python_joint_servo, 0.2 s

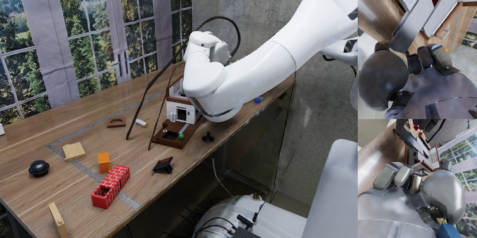R joints -72 -41 12 -122 81 -57 -4, 444 -144 150, 17 98 8, -16 -6 99, 67, tips -78 -122 231, -77 -202 231, -38 -144 129, -10 -143 128, 2 -156 117. L joints 18 45 54 -118 52 -47 -34, 359 -24 103, 27 9 -96, 23 -97 -2, 48, tips -69 135 224, -69 196 225, -30 148 125, -9 148 127, 6 160 114. Camera -58 863 550, 51 -71 -48, -81 -58 0
right.servo_j([-1.263, -0.709, 0.204, -2.121, 1.406, -0.988, -0.070])
right.gripper.move(0.067)
right.move_thumb(-0.078, -0.122, 0.231)
right.move_index(-0.077, -0.202, 0.231)
right.move_middle(-0.038, -0.144, 0.129)
right.move_ring(-0.010, -0.143, 0.128)
right.move_little(0.002, -0.156, 0.117)
left.servo_j([0.318, 0.777, 0.940, -2.058, 0.909, -0.829, -0.588])
left.gripper.move(0.048)
left.move_thumb(-0.069, 0.135, 0.224)
left.move_index(-0.069, 0.196, 0.225)
left.move_middle(-0.030, 0.148, 0.125)
left.move_ring(-0.009, 0.148, 0.127)
left.move_little(0.006, 0.160, 0.114)

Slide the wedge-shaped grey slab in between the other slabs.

right.gripper.move(0.068)
left.servo_j([0.303, 0.771, 0.939, -2.023, 0.904, -0.849, -0.568])
left.gripper.move(0.034)
